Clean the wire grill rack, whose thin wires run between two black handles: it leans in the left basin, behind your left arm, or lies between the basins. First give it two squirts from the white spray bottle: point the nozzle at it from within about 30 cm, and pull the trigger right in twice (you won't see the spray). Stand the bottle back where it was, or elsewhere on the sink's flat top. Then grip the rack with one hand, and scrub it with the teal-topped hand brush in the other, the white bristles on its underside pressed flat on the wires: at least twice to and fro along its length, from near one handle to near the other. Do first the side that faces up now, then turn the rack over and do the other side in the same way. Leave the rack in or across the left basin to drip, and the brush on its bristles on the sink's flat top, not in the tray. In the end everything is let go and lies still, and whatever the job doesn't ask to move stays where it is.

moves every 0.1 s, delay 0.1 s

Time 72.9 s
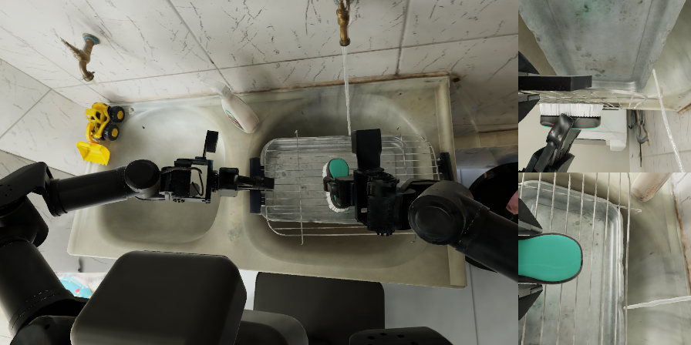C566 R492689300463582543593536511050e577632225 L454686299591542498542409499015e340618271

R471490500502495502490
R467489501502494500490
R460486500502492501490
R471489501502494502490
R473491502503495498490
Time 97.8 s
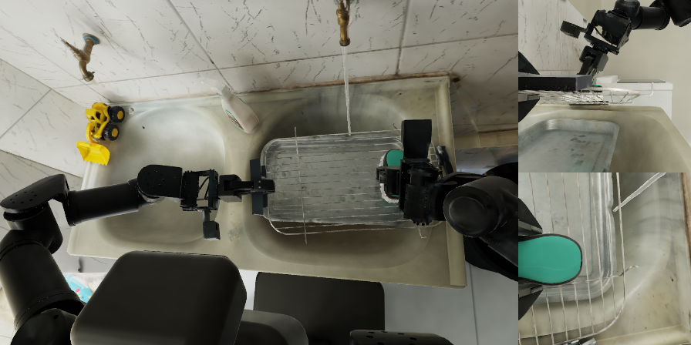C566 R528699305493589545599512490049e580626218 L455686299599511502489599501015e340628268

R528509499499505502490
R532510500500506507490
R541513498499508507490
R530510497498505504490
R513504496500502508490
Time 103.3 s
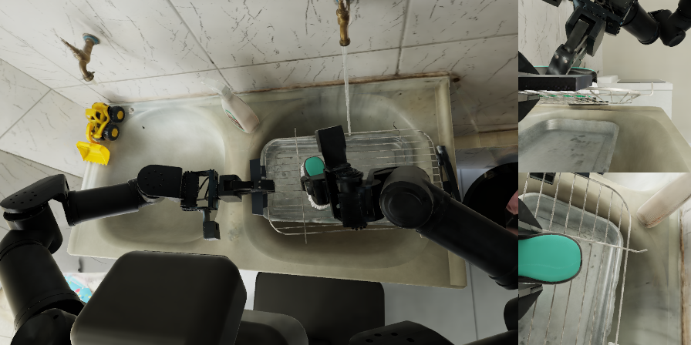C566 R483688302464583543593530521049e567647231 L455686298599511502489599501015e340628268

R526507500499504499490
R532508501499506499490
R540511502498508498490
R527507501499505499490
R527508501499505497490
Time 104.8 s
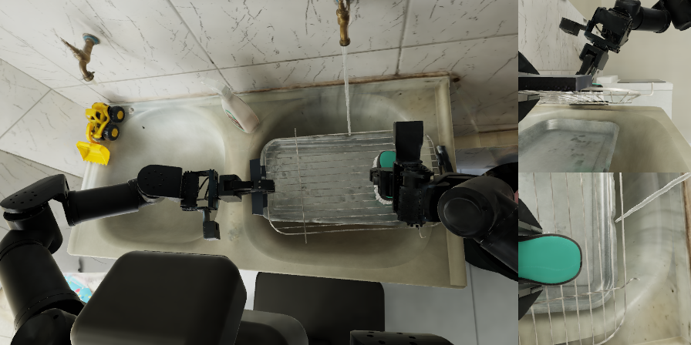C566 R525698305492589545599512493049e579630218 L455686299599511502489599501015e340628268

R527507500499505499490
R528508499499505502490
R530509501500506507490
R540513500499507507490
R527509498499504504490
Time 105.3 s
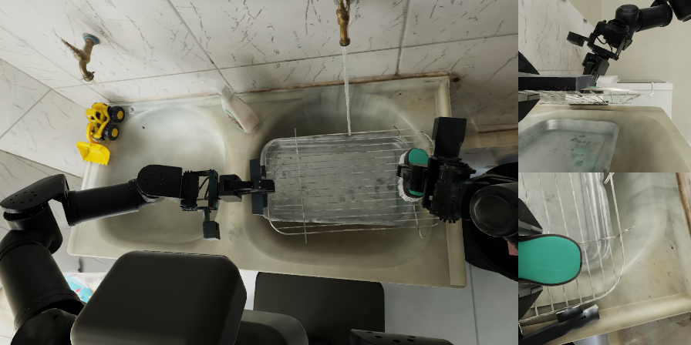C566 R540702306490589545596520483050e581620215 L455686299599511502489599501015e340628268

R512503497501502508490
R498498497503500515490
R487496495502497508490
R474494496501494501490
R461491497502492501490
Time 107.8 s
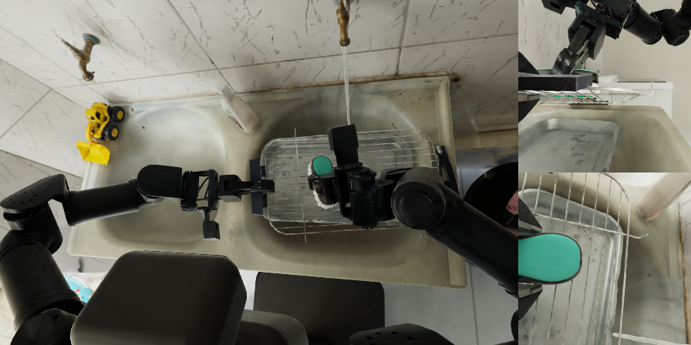C566 R483688302461582542592533521050e567648229 L455686299599511502489599501015e340628268

R473492499501495501490
R475493499502495498490e482514516
R475494499503496495490e478514519
R472493498503495496490
R477495498503496496490
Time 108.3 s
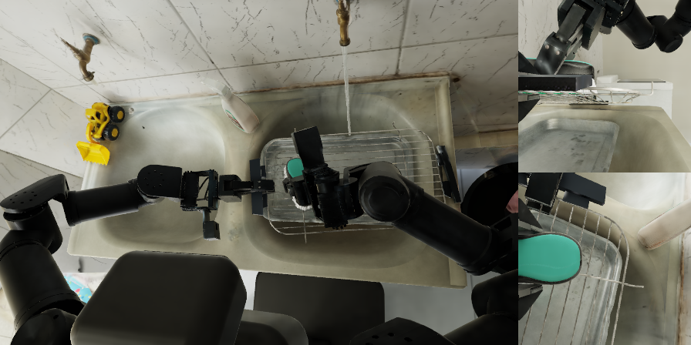C566 R470685301461582541591528530050e558654238 L455686299599511502489599501015e340628268

R486496499502497498490
R496486499501499498490
R504475500501500496490
R501479503503500498490e505487512
R499489504503500500490e505491506 L499502500
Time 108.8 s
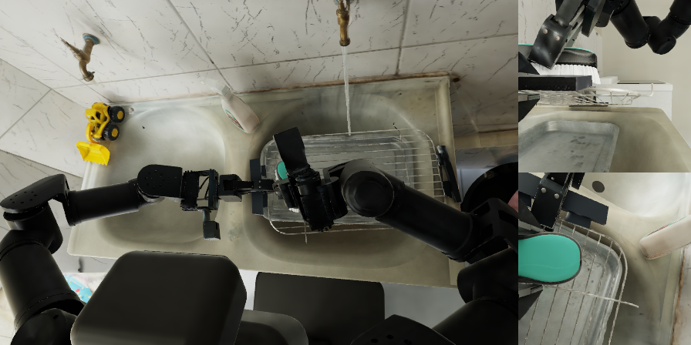C566 R466680300465584541592522533050e554654244 L455685299599510502490599502014e340628268

R501497502 L499502500
R501497502
R500497502
R500497502
R500497501
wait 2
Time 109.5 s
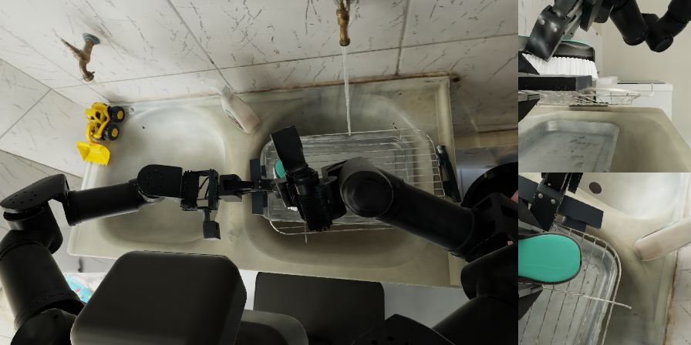C566 R466679300465584542592521534050e555652246 L455685299599510502490599502014e340628268

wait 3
R500495500500497499490 L500500500500499498490
R499490499501494498490 L500500500500500495490
R499490499501493498490 L487497493500498496490
R498493496501494499490e508483510 L475493486500496497490
R498495496501495499490e509481510 L470490484500495496490
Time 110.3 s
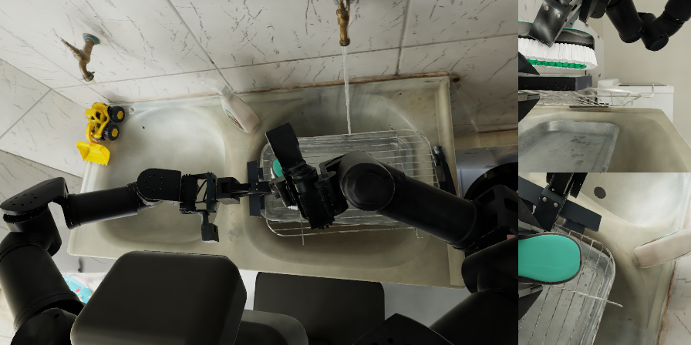C566 R465675300463584540589520540049e556649248 L451686297600508504492600502014e338628265

R499495496501495497490 L471489483500495496490
R497495495500495498490 L471490482500495496490
R496496494501495499490 L470491482500495496490
R497498496500496499490e504489506 L481492488499496497490
R496499494500496499490e504487507 L481492488499496497490
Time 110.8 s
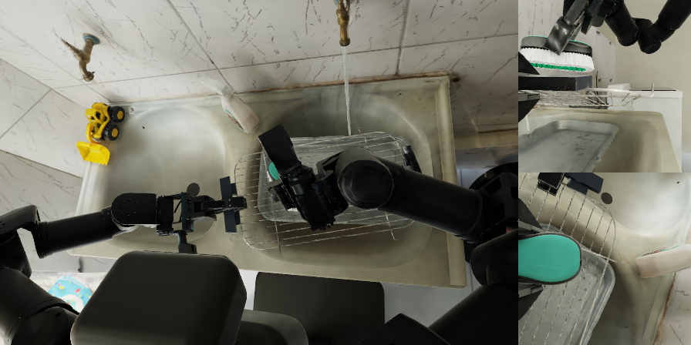C566 R464672297462584538586517547049e558644252 L436684288599505512495600501014e328623251

R497498494501496498490 L475490485500495496490
R495498492501495498490 L469492482500494497490
R497499494500496499490 L481493488500496497490
R495499493500496499490e502492505 L481493489500496497490
R494500491500495499490e502490506 L475491485501495496490
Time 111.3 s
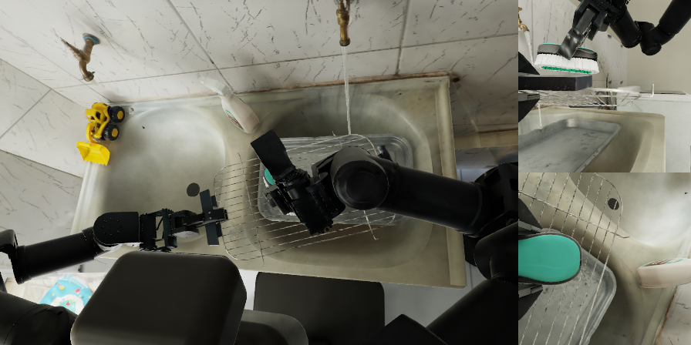C566 R463671295461585537583515553049e558640254 L423683282598503520497600500014e322618238

R494500490500494499490 L469493483500494497490
R497500493500496499490 L481494488500496497490
R495501492500496499490 L481493489500495497490
R493502490500495499490 L475491486501494497490
R492502488500494499490e498494507 L468493484500493497490
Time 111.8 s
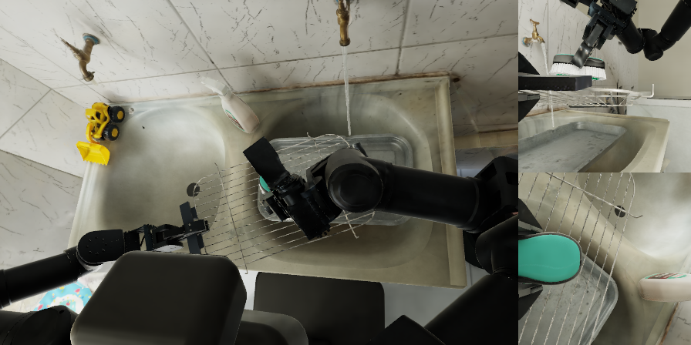C566 R460671291460585535580513559049e558638257 L410681275596501529499600500014e320612227

R494501491500496499490e500491506 L480494489500496497490
R495501492501497499490 L480495490501495498490
R494503491501496498490 L473493487501494497490
R492504489500495498490 L468494484500492497490e501489470
R493503491500496499490 L479496490500495498490e502494478
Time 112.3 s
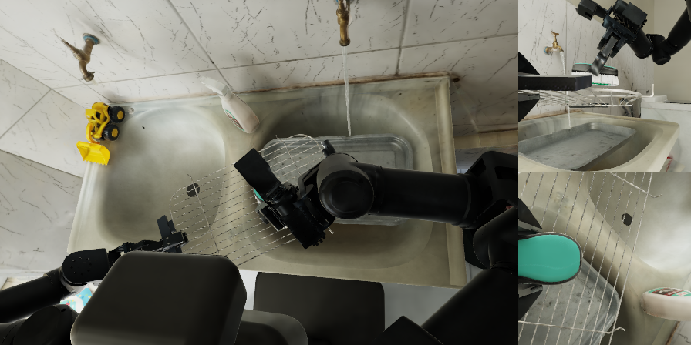C566 R457672287460585533576511564049e557636259 L396680267592498539502600500014e319606216

R493504491500496499490e498495506 L479494492501494498490
R492505489500495499490e497494507 L473492491502493497490
R491505488500494499490 L467495487501491498490
R493504491500496499490 L478496491500494499490
R492505491500496499490 L478496491500494499490
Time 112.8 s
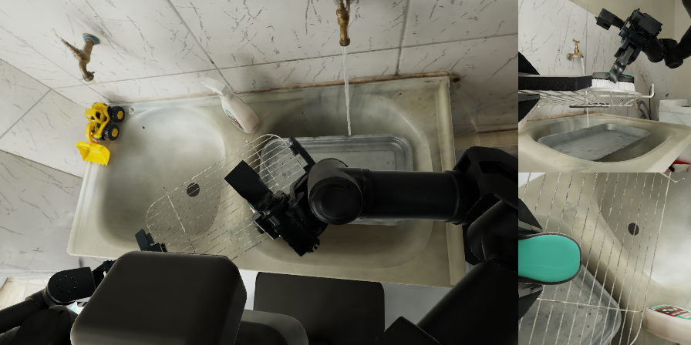C566 R454674282459586530571510570049e555636262 L383679261587497550503600499014e320602206

R490506489500495499490 L472495490501492498490
R489508487500494499490 L466497488501490498490
R493506491500496499490e496496507 L478497493501494498490
R493507490500496499490e495495507 L478497494500493499490
R491508491501495498490 L470496493500490499490e505497482
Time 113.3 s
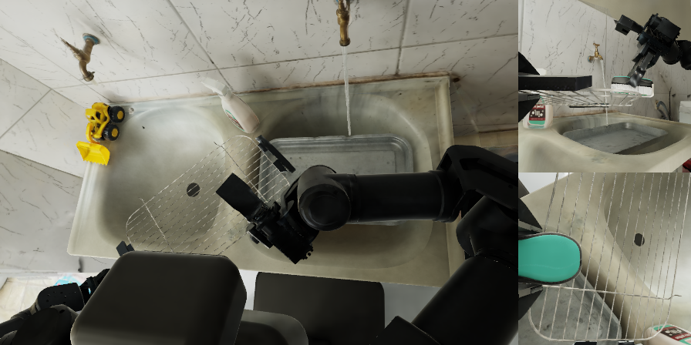C566 R450676278458586528566508574049e551637264 L370679257580497560504600500014e322599200

R488509488500494498490 L464498490500488499490e507498479
R492506492500496499490 L478497495501493499490
R491509492500496499490 L479499498500492499490
R488513489500495498490 L471500498500489500490
R488513487499495498490e488501508 L469501497500489501490e506502483
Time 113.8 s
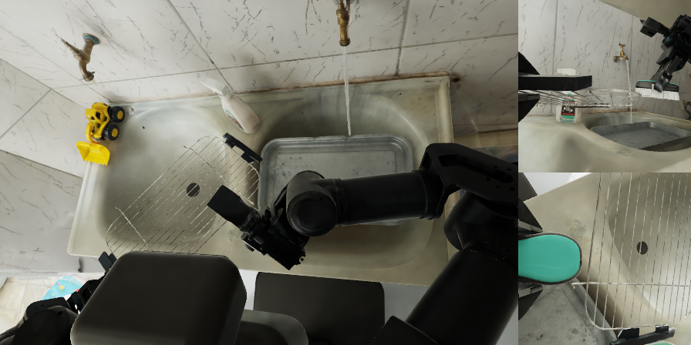C566 R445680274458587526561506579049e547638267 L356680253569499573504600497014e324598194

R486516486500494499490e486502508 L471504499498488501490e507505482
R483519487501492498490 L469506503498486501490
R480522485500492497490 L472509506497487502490
R479524486500492498490 L478513507495488502490
R479527486499491498490 L482516510494489503490e503507492
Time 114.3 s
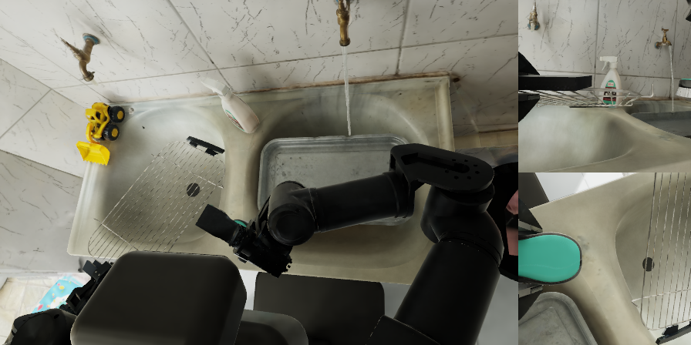C566 R437688268458588523551503586049e538640271 L340686252550509586501599489014e326599188

R479528487499492497490 L484519512494490504490e503507493
R479528490500492497490 L488521515493491503490
R481526491499493498490 L493523514492493503490
R487520494499495499490 L497516512495496502490
R490517495500496499490 L500512510496498501490
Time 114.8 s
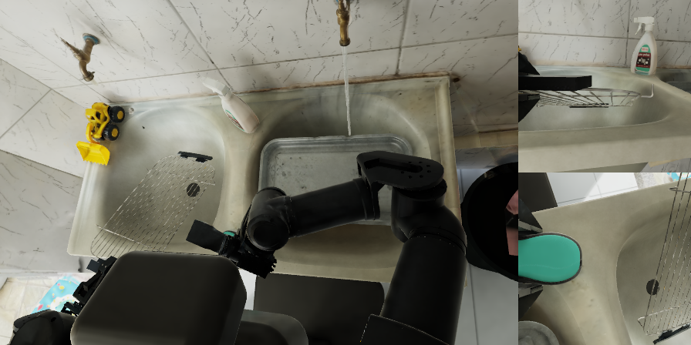C566 R427701265458589518540501592049e526645272 L333699256535528590497596472014e326602188

R491516496500496498490 L501511508496499501490
R492515496499496498490 L502508507497499501490
R493512498499497499490 L501505507499499501490
R495510498 L501503507499499501490
R496509497500498499490 L501503506
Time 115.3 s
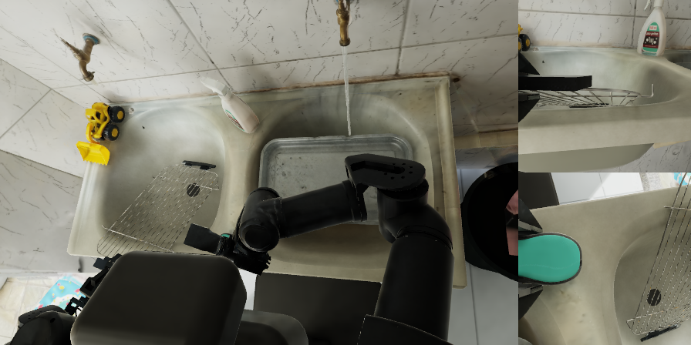C566 R423707264458590516535500593049e521647272 L333706258532537587494593462014e325603190

R496508496 L502501506500500500490
R498505496 L501499505
R500505497 L500499504
R500507498 L500501503
R500508498 L500503503
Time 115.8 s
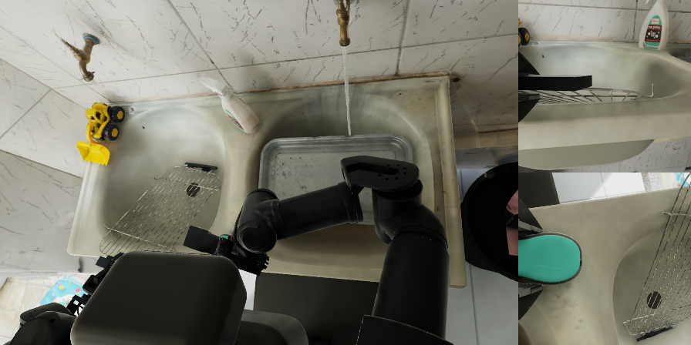C566 R421709264459590516534499594049e520648272 L333708259531539587494592461014e325604191

R500506497 L500502502
R500503497e499506496
R500502498e500505496
R500502498
hold
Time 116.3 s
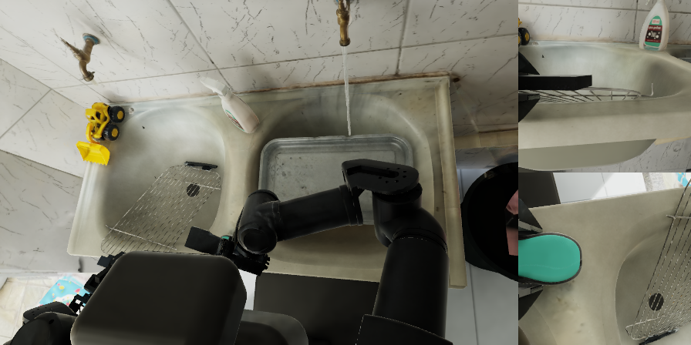C566 R421711264459590515534500594049e520649271 L333709259531538587495592461014e325605191

hold
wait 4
R500500500500499500526 L500500501500500500521
R500499500500499500526 L500500500500500500521
R500498500500500500523 L500499499500499500517
R501497500500500500507 L500499499500500499505
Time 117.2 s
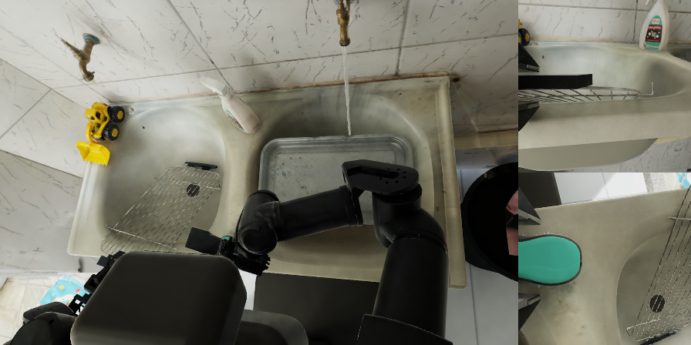C566 R422711263459590515533500594071e520649271 L333709259531538587494592462031e325605191

R506486499 L498492490
R511474497 L494487480
R514471500 L492485476
R514475503 L493487480
R512480504 L495489484
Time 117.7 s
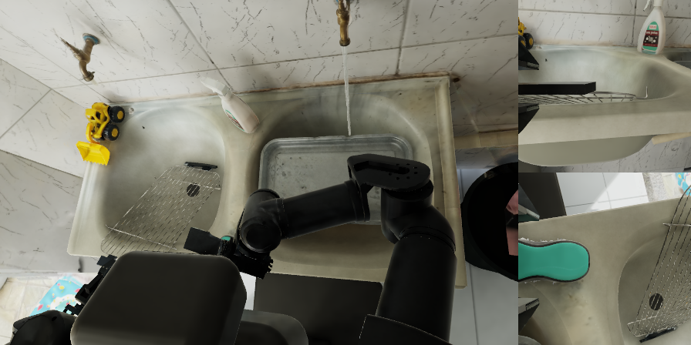C566 R426702262459590514533501594074e523647272 L331704252532538587495592462034e326601188

R507488503 L497494491
R506491503 L498495492
R507490502 L498494492
R507490503 L497494492
R505492503 L498495494
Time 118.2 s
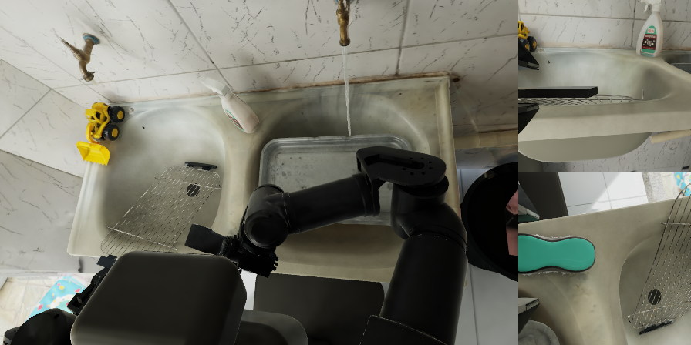C566 R430696262459590514533500594074e527643273 L329701247532538587495592462034e328598186

R505493503 L498496495
R504493502 L499496495
R504494502 L498496495
R504494502 L499496495
R504494502 L499497496
